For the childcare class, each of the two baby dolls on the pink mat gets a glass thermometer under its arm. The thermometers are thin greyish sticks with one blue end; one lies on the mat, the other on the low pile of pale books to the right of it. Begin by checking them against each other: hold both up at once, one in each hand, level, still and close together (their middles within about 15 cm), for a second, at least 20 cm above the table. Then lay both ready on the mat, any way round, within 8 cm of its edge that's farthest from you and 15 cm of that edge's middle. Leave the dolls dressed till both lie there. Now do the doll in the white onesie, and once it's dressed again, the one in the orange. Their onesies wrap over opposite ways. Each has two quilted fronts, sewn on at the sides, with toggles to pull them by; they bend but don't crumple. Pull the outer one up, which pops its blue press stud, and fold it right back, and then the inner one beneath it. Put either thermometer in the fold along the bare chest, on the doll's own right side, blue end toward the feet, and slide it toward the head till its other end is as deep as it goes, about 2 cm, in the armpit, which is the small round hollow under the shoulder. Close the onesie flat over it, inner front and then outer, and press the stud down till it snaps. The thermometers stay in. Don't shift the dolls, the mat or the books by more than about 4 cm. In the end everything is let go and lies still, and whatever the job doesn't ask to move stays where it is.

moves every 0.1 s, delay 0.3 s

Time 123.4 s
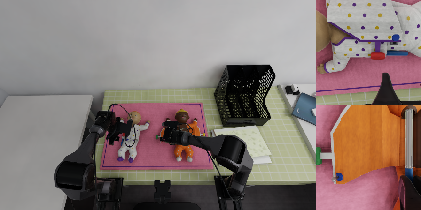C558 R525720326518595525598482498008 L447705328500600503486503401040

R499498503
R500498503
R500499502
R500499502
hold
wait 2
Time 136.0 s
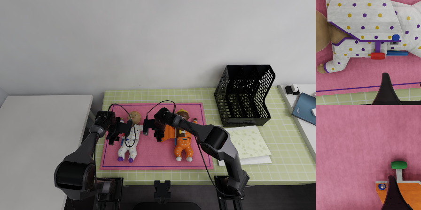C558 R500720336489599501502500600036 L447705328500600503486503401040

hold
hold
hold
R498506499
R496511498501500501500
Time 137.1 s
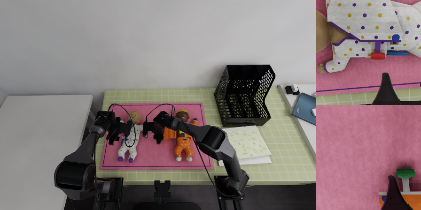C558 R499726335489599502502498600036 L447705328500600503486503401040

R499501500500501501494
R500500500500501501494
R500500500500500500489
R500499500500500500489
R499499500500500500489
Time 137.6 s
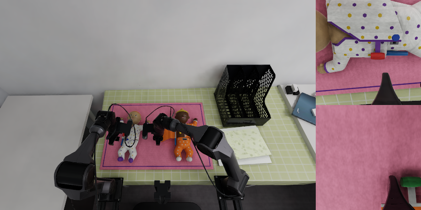C558 R498729335489599502502498600032 L447705328500600503486503401040

R499499499499500500489
R499499499499500500489
R499499499499500500494
R499499499500500501494
R500492500500500501494
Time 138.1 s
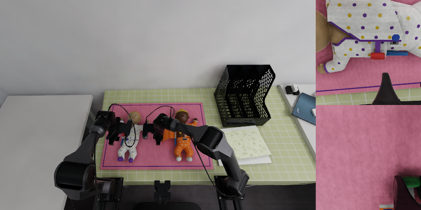C558 R498730336489599503502497600021 L447705328500600503486503401040

R500485500500500501504
R505468500
R509452499
R519444499
R528444499
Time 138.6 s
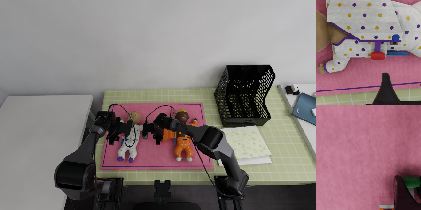C558 R498728336489599503502497600021 L447705328500600503486503401040

R538451498
R546459498
R550473498500500499500
R549484498
R543491499
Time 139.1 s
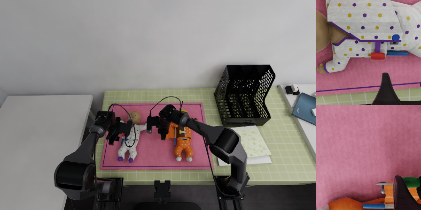C558 R507707335488599503502497600021 L447705328500600503486503401040

R543498499
R544503499
R541506498
R537513498
R536520498
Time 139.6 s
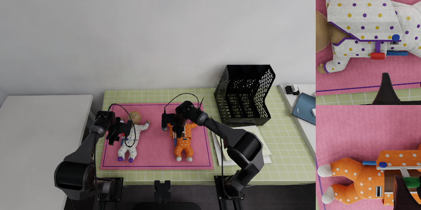C558 R526702335489599503502497600021 L447705328500600503486503401040

R531521498500501500500
R525521499
R521522499
R516520499
R513518499
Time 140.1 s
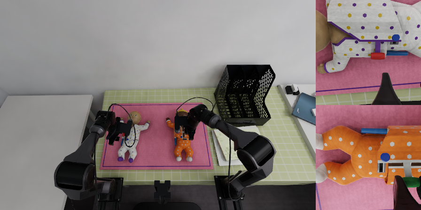C558 R540708335490599503502498600021 L447705328500600503486503401040

R508511499
R504507499
R503504499500500500516
R502503499500500500516
R502503499500500500510
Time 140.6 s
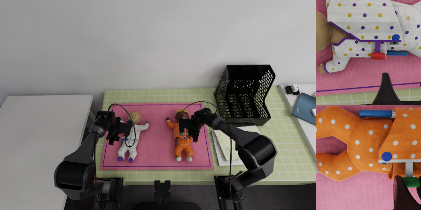C558 R545714334489599503502497600021 L447705328500600503486503401040

R502503499
R502502500
hold
R501494501
R501487500
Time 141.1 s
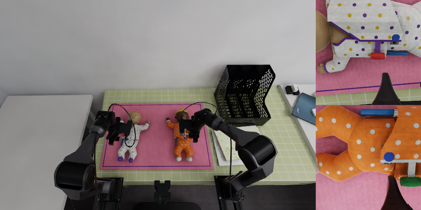C558 R545715334489599502502498600036 L447705328500600503486503401040

R498481498500500500496
R495475498
R490479495501500500489
R487486493501500500489
R486491492501500500489
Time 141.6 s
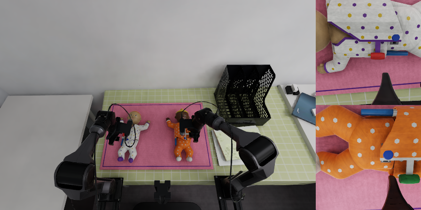C558 R545713334489599502502498600034 L447705328500600503486503401040

R488492493501500500489
R492492496501500500492
R494492497501499500492
R493492497501499500493
R492493497501499500495
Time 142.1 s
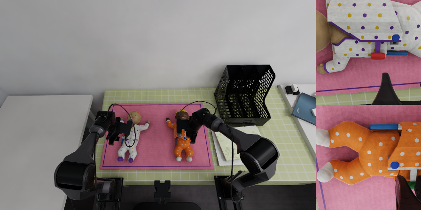C558 R541710331488599502503499600015 L447705328500600503486503401040

R491493496
R493493498
R496493499
R498493501
R499494501
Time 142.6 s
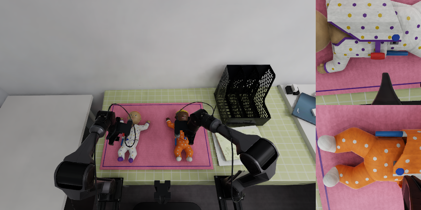C558 R538710329488599501503499600000 L447705328500600503486503401040

R499494501
R499494501
R499495501
R500496501
hold
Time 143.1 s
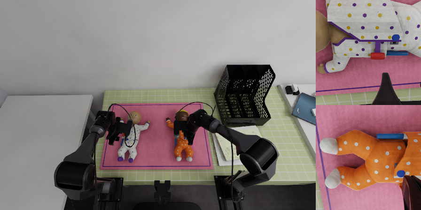C558 R538709329488599501503499600000 L447705328500600503486503401040

hold
hold
hold
R501506499
R502511498501500499500
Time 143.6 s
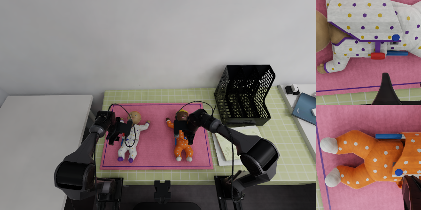C558 R538708329488599502502498600000 L447705328500600503486503401040

R503516497
R503520496
R502520498
R501520498
R501519499
R501519498
R501516498
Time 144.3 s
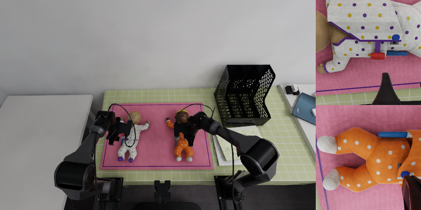C558 R538712328489599504502497600000 L447705328500600503486503401040

R502512498
R502510498
R501510498
R502504498
R502497498
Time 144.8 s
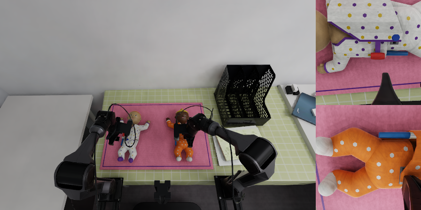C558 R538715328489599504502496600000 L447705328500600503486503401040

R501485498498499499509
R501474498498499499509
R501471499499500500519
R501475499500500500515
R501485500500500500507
R502492500
R501495500
R501496501
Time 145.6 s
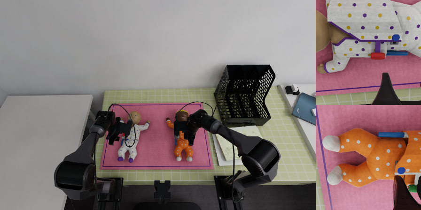C558 R538707328489599503501498600021 L447705328500600503486503401040

R501496501
R501496501
R500497500
R500498500
hold
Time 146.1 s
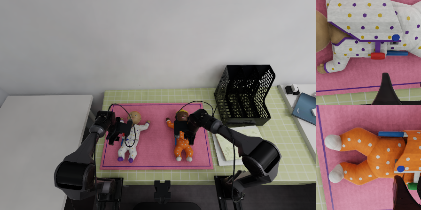C558 R538706328489599502501498600022 L447705328500600503486503401040

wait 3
R500505500500500500494
R500511501500500500494
R501519501500500500490
R502526500499500500492
R502527500499500499494
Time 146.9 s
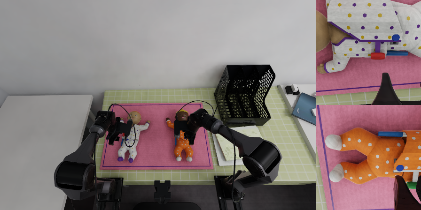C558 R538706328489599503501497600018 L447705328500600503486503401040

R501525499499500499495
R501522499
R501521499
R501520498
R501519498
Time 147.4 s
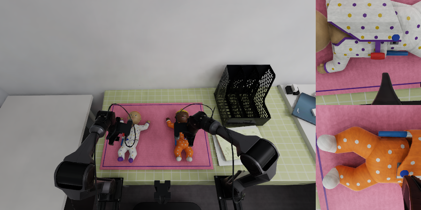C558 R538712328489599503501497600000 L447705328500600503486503401040

R501515498
R501512498
R501511497
R501510497
R501500498
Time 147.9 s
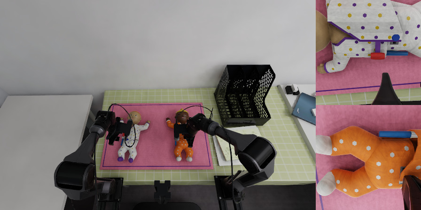C558 R538716328489599504501496600000 L447705328500600503486503401040

R501492498
R501480498498501500509
R500467499499501500509
R499464500500501501520
R499467500501501501515
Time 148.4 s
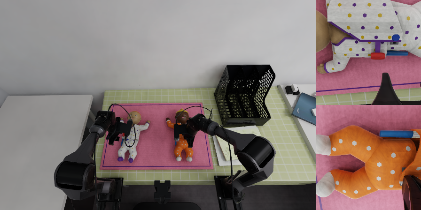C558 R539716328490599503501497600001 L447705328500600503486503401040

R500478500501501501507
R500486500
R500490500
R500491501
R499491501
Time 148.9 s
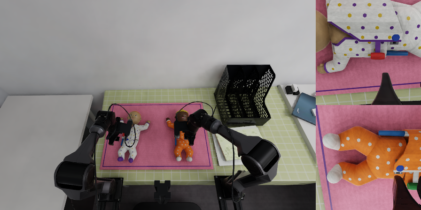C558 R538708328490599502500498600022 L447705328500600503486503401040

R500491501
R500493501
R500496501
R500498501
hold
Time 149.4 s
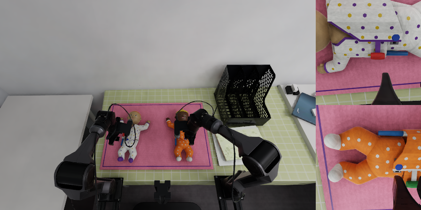C558 R538706328489599503501497600022 L447705328500600503486503401040

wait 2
R502495498500500500510
R504489496501500501510
R507479491503500502525
R510472488504500503521
R510476488503500503519
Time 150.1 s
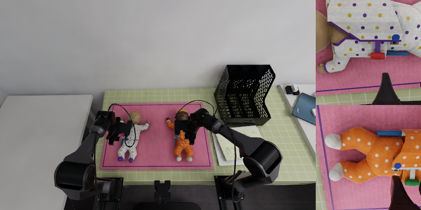C558 R539704328489599503501497600029 L447705328500600503486503401040

R510483488501500501510
R506493492500499500505
R504500494
R502503497
R502504497
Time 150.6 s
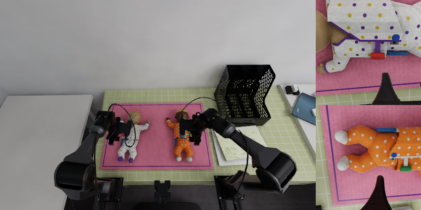C558 R541694325484598509502491600060 L447705328500600503486503401040

R502504497
R502504497
R501504498
R501503499
R500501500
hold
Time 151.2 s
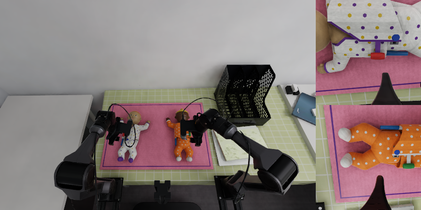C558 R542694324485599508502492600060 L447705328500600503486503401040

hold
hold
hold
hold
hold
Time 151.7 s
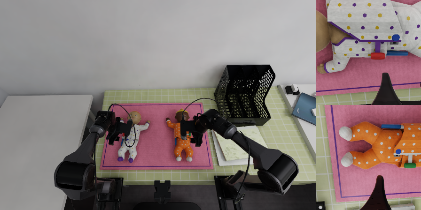C558 R543694323485599507501493600060 L447705328500600503486503401040

hold
hold
hold
hold
hold
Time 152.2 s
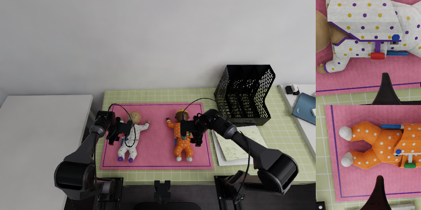C558 R543694323485599507501493600060 L447705328500600503486503401040

hold
hold
hold
hold
hold
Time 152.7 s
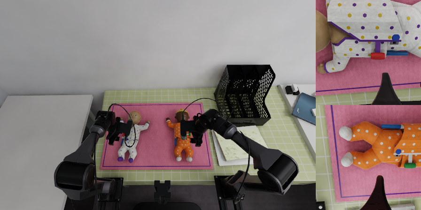C558 R543694323485599507501493600060 L447705328500600503486503401040

done
